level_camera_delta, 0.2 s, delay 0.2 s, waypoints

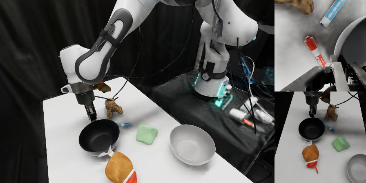R -217 471 446, 12 97 -19, 51 -22 -83, 6. Camera 538, -2 56 83, 100 3 0

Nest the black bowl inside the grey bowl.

R502485501500500500494
